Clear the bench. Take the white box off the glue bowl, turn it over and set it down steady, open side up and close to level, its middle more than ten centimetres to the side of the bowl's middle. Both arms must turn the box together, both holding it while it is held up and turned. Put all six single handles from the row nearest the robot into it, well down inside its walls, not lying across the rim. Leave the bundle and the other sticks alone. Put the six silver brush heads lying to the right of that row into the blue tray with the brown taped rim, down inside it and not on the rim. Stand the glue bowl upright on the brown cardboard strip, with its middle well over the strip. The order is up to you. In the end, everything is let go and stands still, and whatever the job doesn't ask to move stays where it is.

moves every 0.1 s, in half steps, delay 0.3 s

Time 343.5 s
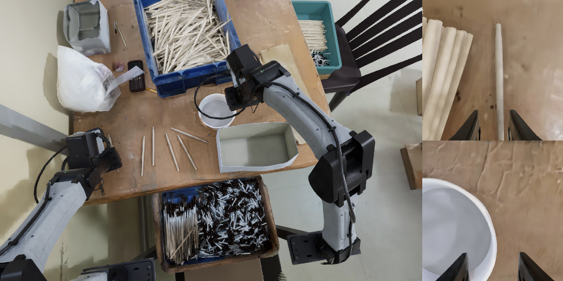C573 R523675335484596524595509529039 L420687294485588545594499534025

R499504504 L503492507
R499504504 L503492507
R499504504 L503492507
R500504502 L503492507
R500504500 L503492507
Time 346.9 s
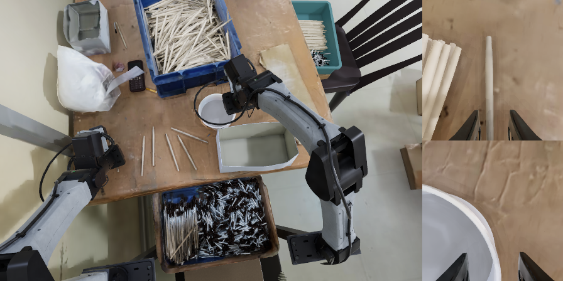C573 R522685336483595526595509529039 L421689297483585550594498534025

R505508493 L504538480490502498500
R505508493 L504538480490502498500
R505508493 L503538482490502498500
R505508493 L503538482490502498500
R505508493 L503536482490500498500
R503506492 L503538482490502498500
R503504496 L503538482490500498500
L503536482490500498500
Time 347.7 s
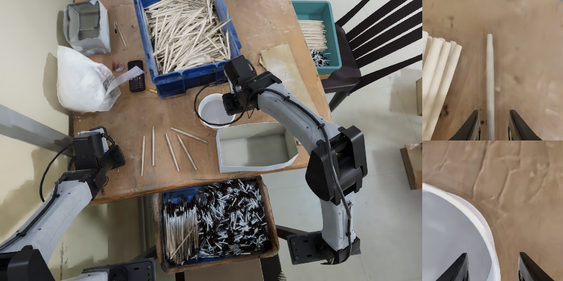C573 R522685336483595525595509529039 L421689297483585549594499534024

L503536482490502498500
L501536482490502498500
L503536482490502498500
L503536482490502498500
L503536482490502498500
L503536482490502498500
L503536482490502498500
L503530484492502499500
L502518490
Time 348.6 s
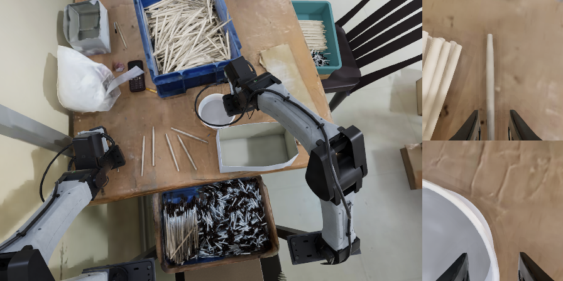C573 R522686335484596525595509529039 L421690297483585549594499535025

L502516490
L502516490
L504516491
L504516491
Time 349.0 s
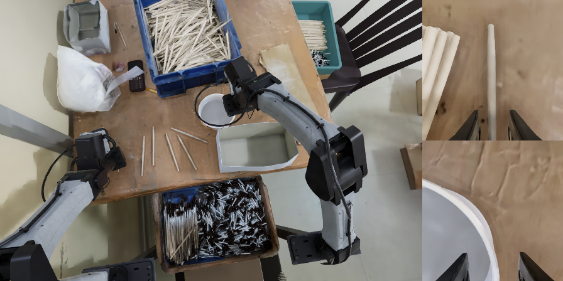C573 R522686335484596525595509529039 L421692296483586548594499535025

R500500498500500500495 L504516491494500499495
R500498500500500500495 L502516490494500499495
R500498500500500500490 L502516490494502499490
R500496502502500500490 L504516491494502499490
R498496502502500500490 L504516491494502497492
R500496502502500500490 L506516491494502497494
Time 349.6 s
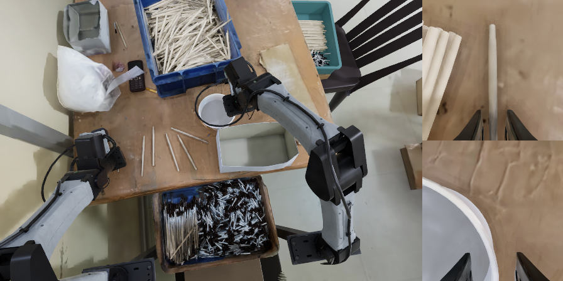C573 R523687335484596524595509529033 L420692296482586548594500535018

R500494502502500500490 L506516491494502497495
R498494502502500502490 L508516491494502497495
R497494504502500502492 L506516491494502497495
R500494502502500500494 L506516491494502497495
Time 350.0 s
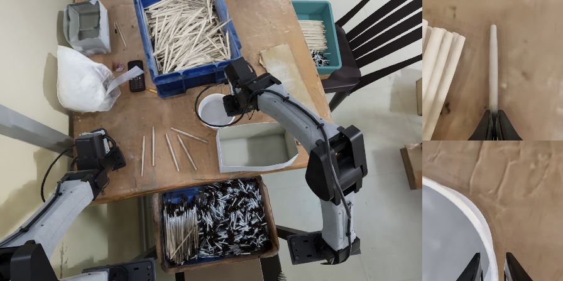C573 R523687335484596524595508529018 L420692296481586547594501535006

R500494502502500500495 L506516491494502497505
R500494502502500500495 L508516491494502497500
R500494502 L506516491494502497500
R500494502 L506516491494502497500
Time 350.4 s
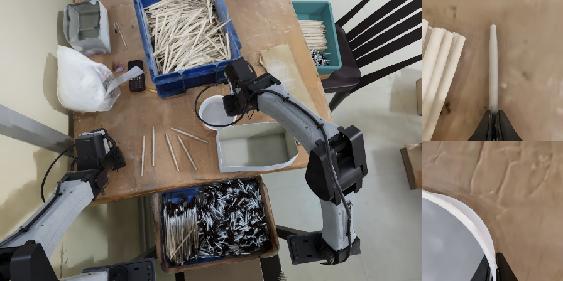C573 R523687335484596524595509529005 L420692296481586547594501535006

R507486505502500500505 L508486491494502497500
R515476507 L506456491494502497500
R519466509 L507424495
R517466509 L504424509507502497500
R524454515 L503404527514510499500
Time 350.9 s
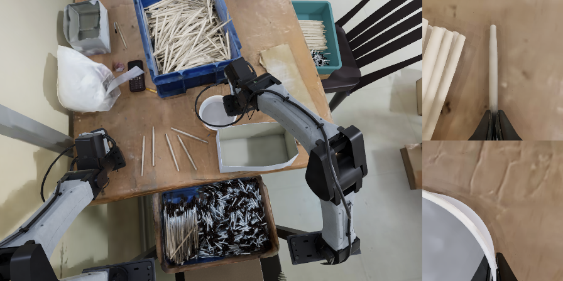C573 R523687335484596524595509529005 L420692295482587545594501535006

R531444518 L503388527514516499500
R533438522506498503500 L503382527514520499500
R539436530509498504500 L507376530518530499500
R542436536511498504500 L510378524516538499500
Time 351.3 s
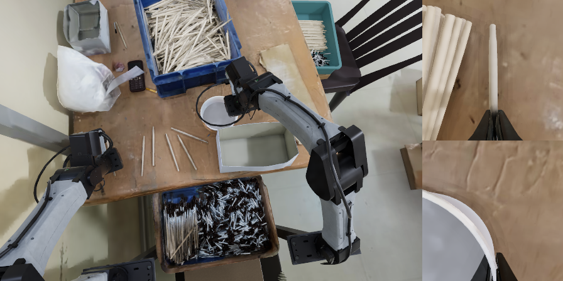C573 R524687334484596522595509530005 L421685291484591539594502533006

R536438535513498504500 L511394518514536501500
R540436538515498507500 L539412521516540501500
R544436538515498507500 L564430518514544501500
R537436533515498507500 L561442513512538500500
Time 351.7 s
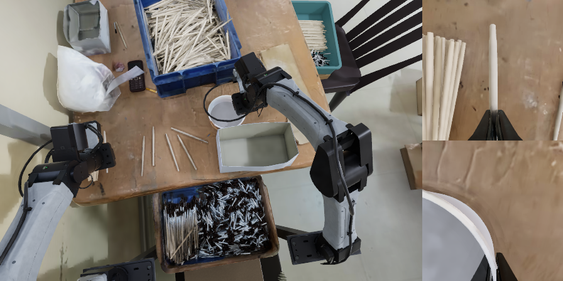C573 R531686335486597518595508529005 L423672293491590542598501520006

R537436531515498507500 L575448514513540498500
R537438531513496506500 L581452515513540498500
R531436528513496506500 L575454514513536498500
R537436529513496508500 L577456512513538498500
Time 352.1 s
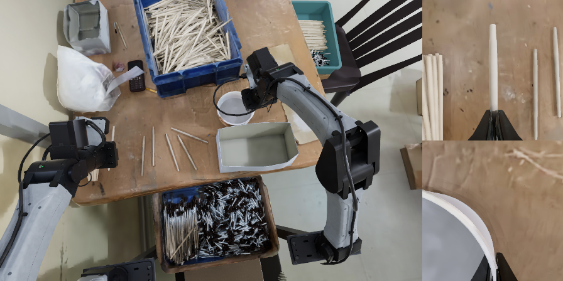C573 R539686338487597519596507528005 L430667293499590544600500502006

R541436532515496507500 L581460511511540498500
R535436531515496507500 L575462512511536496500
R537436533515496507500 L577464512509538496500
R537436533515496509500 L583470511507540497500
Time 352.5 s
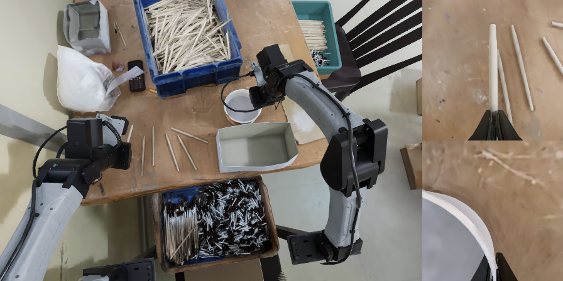C573 R545686340487597518596507528005 L442666294508590544599500483006

R531436532515496509500 L577474512507536497500
R536436535515496507500 L579478510507538497500
R536436537515494507500 L584478509505540497500
R530438538517494509500 L577476510505536497500
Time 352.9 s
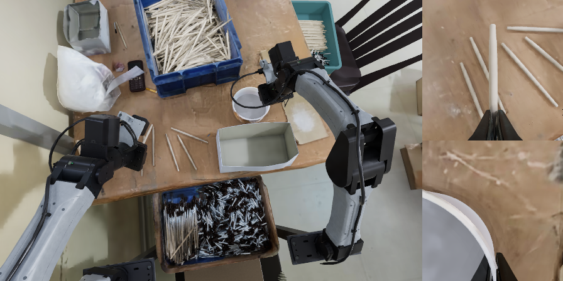C573 R552686342487597518596507527005 L455664294517589543593500464006

R534444539515494509500 L582476509505538495500
R536450537513496506500 L586476510507540495500
R530452536513496506500 L578476508505538495500
R532462534511496506500 L580478506505540495500
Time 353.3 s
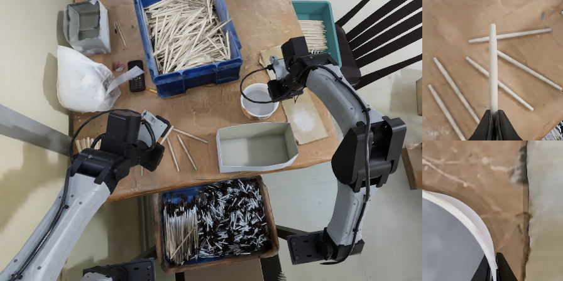C573 R559684345487597519596507527005 L466664294524589539585499448006

R537468531509494506500 L586478508505542495500
R533472530507494507500 L580478506505538495500
R537472531507496505500 L585478503505540495500
R539472533509496506500 L586476506505540495500
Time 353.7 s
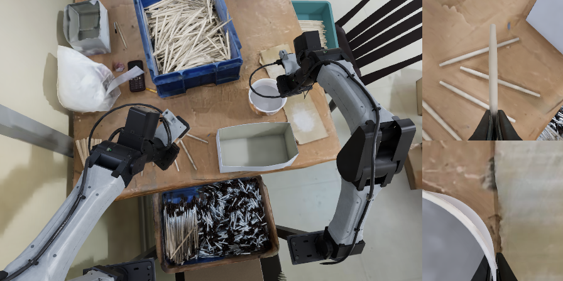C573 R566682348487597521596507528005 L478664295532589533574499433006

R533470532509494506500 L580476505505538495500
R535472533509494506500 L583478503505538495500
R539472533509494506500 L587478504503542494500
R533472530509496506500 L580478505505538493500
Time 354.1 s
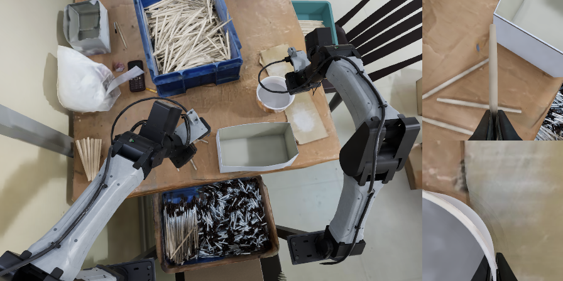C573 R573682350486597521596508527005 L491664295537589526559499420006

R537474531509496506500 L585480503505540493500
R537476531509496506500 L587478502503542492500
R531476528509496506500 L581478503503538492500
R532486526509496506500 L583480501503540492500
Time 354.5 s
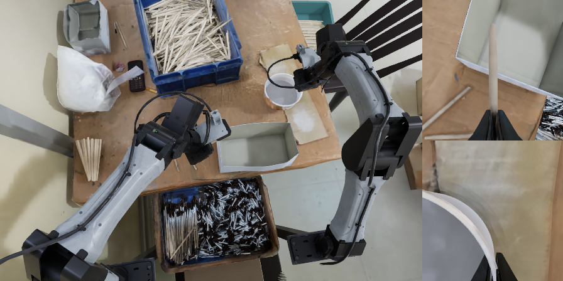C573 R579682353486597521596508528005 L503664295542589518544498410006

R531492528509496506500 L587478502503542492500
R526492527509494506500 L583478503506538491500
R526492527509496506500 L586488499506530491500
R524488527509496506500 L586494499503520492500
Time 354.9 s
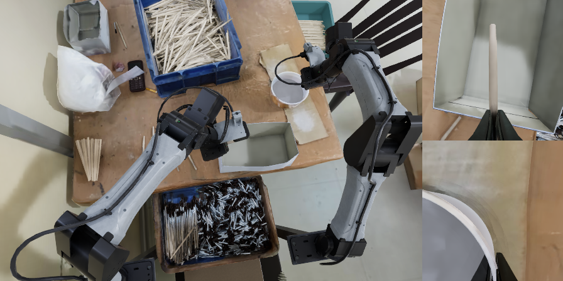C573 R585683355486597521596508528005 L514664295544589509526497404006

R523486529511496506500 L590500498501514492500
R516488521509496504500 L567528498501510494500
R511490516508496503500 L541550497499504494500
R507492516508498503500 L522562500
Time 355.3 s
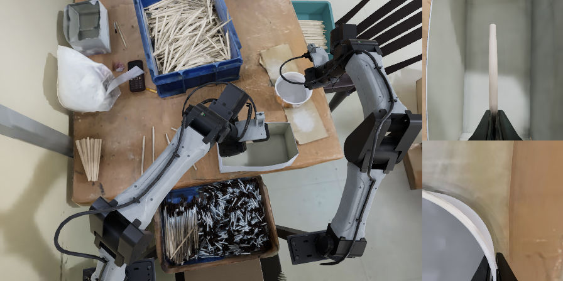C573 R589686357485597521596509528005 L528665296546589505512499401006

R507492516508498503500 L509556494
R507494516508498503500 L503550492
R506494513506498503500 L505542497
R504496511 L503544494
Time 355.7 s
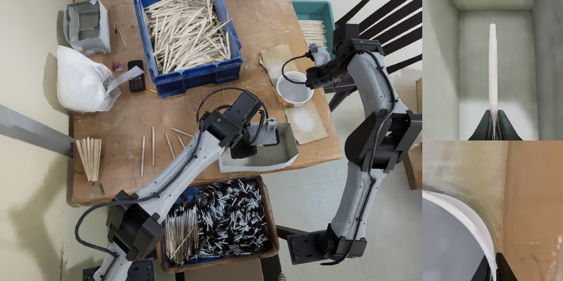C573 R590686358484596522595509529005 L535673296548588505509501400006

R504496511 L503538494
R504496509 L503532494
R504498509 L503528494
R504498509 L503524496
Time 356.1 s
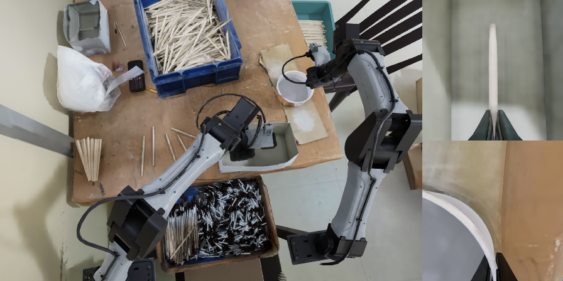C573 R590686358484596522595509529005 L535680296548588505509501400006

R504498509 L503524496
R505500507 L503524496
R505500507 L503524494
R505500507 L503518494
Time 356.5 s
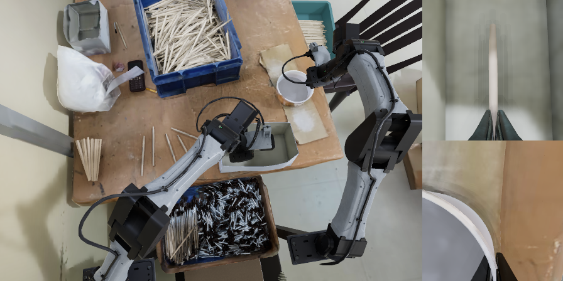C573 R590686359484596523595509529005 L535684296548588505509500400006

R505500507 L503512494
R505500507 L503506496
R505500507 L505504497
R505500507 L505504497
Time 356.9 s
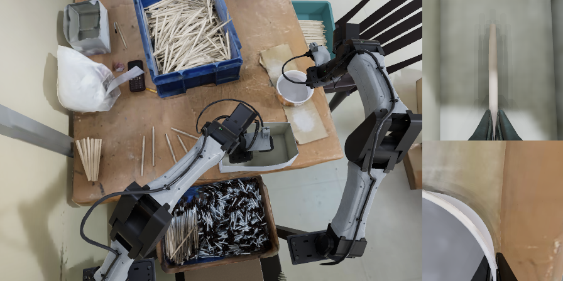C573 R590686359484596523595509529005 L535687296548588504509500400006

R505500507 L505504497
R505500507 L505504497
R503500505 L505504497
R503500505 L505504497
R503500505 L505504497
R503500505 L505504497
